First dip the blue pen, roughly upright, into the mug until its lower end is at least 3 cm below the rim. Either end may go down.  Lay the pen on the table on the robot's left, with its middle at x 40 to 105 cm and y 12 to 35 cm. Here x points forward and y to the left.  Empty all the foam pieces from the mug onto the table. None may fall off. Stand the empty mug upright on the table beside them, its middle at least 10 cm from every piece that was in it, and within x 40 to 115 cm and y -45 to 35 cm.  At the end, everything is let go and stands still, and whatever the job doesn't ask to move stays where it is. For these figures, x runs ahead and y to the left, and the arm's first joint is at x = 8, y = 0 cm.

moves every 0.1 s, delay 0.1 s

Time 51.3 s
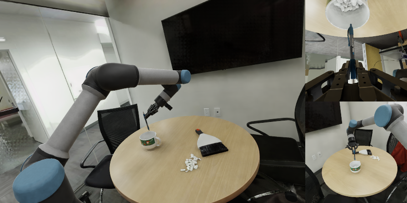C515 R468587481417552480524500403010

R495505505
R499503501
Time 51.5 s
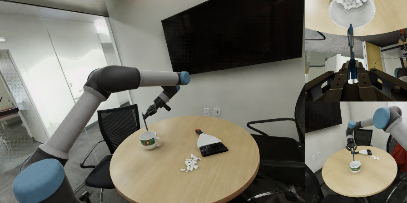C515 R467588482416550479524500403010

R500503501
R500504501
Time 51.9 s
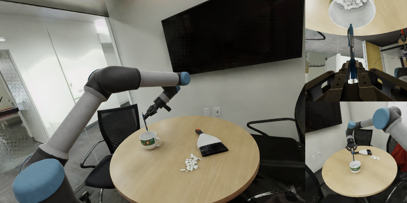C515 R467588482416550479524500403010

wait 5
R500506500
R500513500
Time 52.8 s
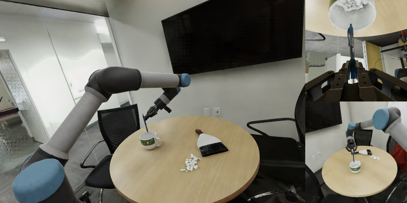C515 R467591482416550479524500403010

R499535500
R499534500
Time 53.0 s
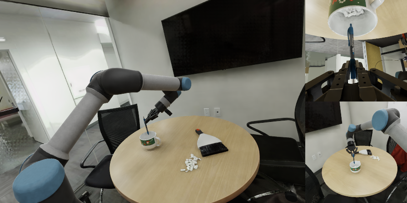C515 R467599482416550479524500403010

R499526500
R500518500
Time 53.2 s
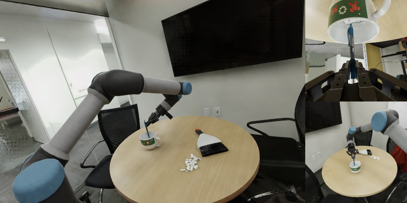C515 R467603482416550479524500403010

R500508500
R500504499
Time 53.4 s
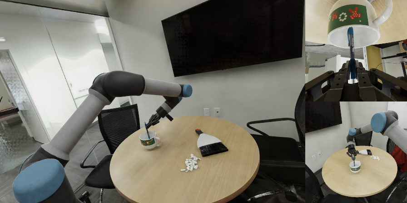C515 R467606482416550479524500403010

R499501499
hold
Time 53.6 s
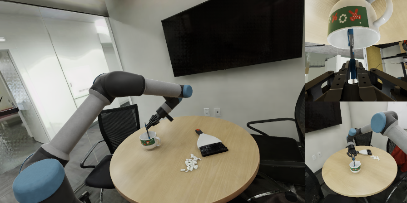C515 R467606482416550479524500403010

hold
hold
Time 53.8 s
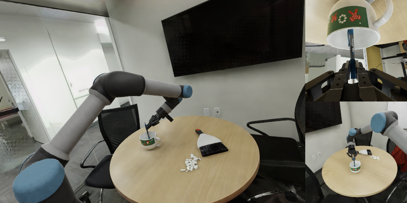C515 R467607482416550479524500403010

hold
R500487500
R500476500
R494460502502499494490
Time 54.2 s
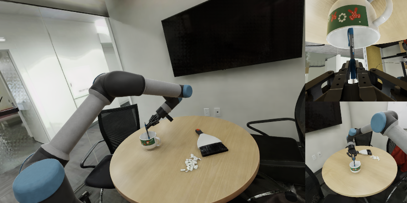C515 R467605482416549479524500403010

R489451504505498488490
R476457511509497477490
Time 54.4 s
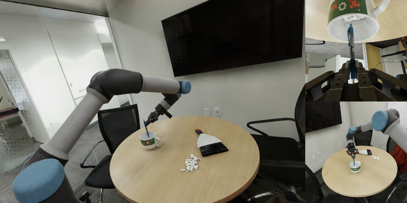C515 R465598482418553479524500403010

R468470515512496470490
R461491520513495464490
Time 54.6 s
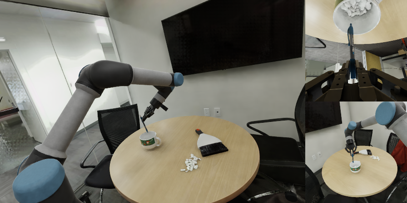C515 R459590485431570482527502404010

R462501522514495464490
R463517523514495464490
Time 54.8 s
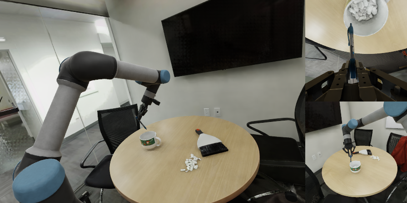C515 R454590488444582486530504405010

R465525522514495464490
R469537519514495463490
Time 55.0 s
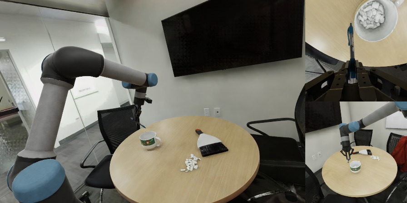C515 R447594492465593492534505406010

R472542517514495463490
R477550514514495464490
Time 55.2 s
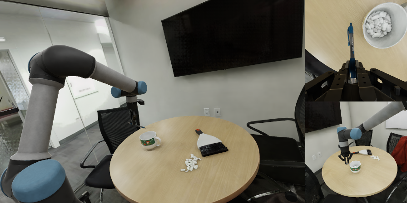C515 R441602495488599500539505408010

R480555512514495464490
R486560508512496467490
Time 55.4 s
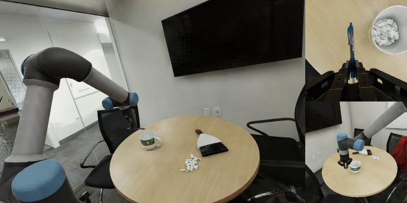C515 R436614498517598512544504410010

R489561506511496470490
R495552504507497480490
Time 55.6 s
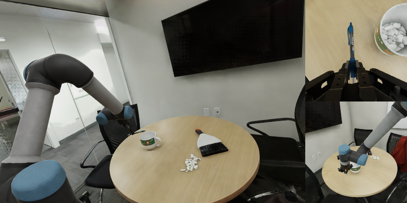C515 R434625500535591520546501411010

R496543503504498489490
R499526501501500497490
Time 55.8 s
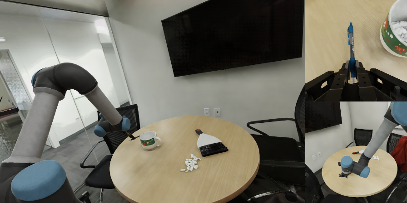C515 R434632500542588523548500412010

R499518501
R500507501500500500524
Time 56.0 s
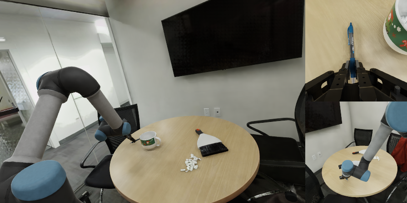C515 R433637500543587524548500412010

R500505501500500499524
R500501501500500499524
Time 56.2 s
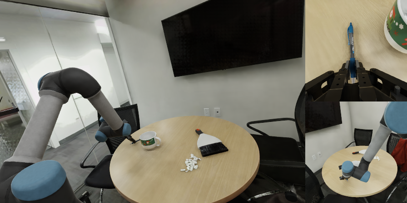C515 R433638500543587524548500412016

R500501501500500500512
hold
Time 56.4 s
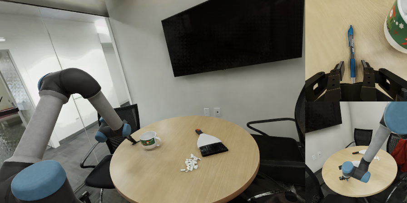C515 R433638500544587524548500412034

hold
hold
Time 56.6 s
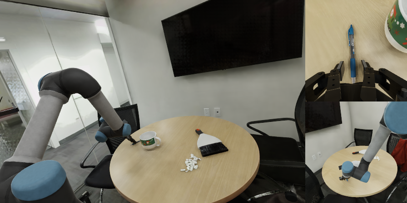C515 R433638500543587524548500412034

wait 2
R502486499501501498500
R504472498502502496500
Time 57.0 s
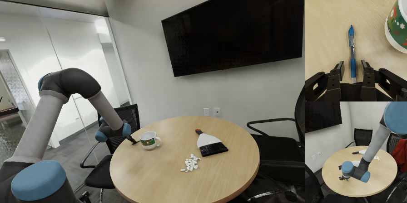C515 R434638500544587524548500412034

R512449492504506492505
R519437487505508489505
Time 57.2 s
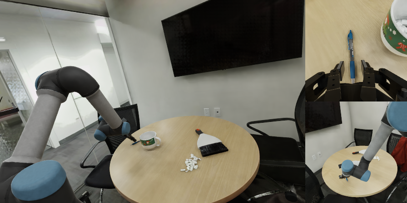C515 R435632500547585524546500411034

R531443478506510486507
R539458473506510486500
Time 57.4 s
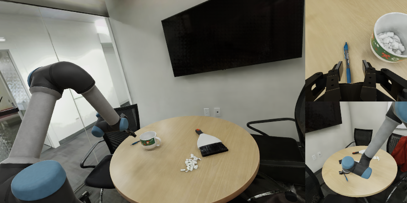C515 R439621497555580524541499409039

R534480476505508489500
R525489483503506493500
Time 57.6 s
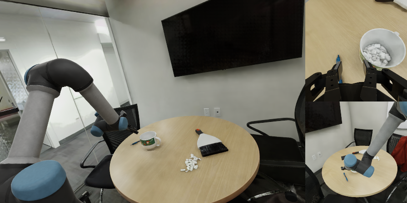C515 R446614492563574523535499406042

R512497492501502497500
R506499496
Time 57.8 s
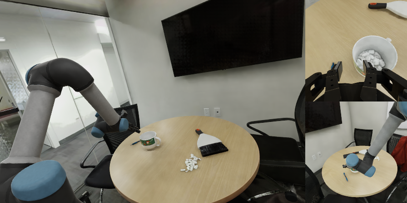C515 R450613490566571523532500405042

hold
hold
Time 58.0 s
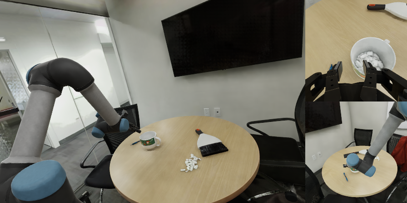C515 R451613490567571523532500405042

hold
R506505500
R512511502
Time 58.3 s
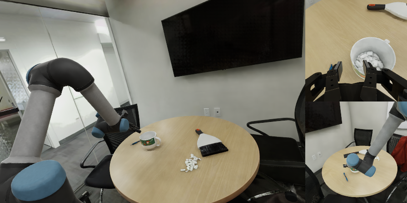C515 R451613489567571523532500405042

R521519505
R526524508
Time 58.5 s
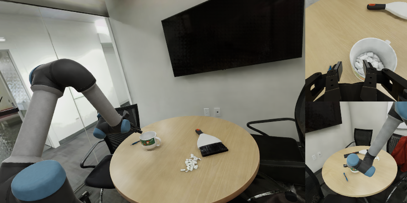C515 R453615490567571523532500405042

R525523507
R519520506
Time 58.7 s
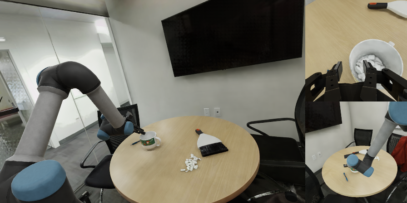C515 R459620492567571522532500405042

R511514503
R507510503
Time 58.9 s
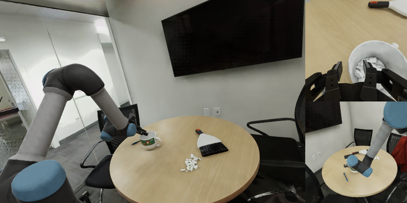C515 R462623492567571522532500405042

R503505501500500500494
R502502501500500500494
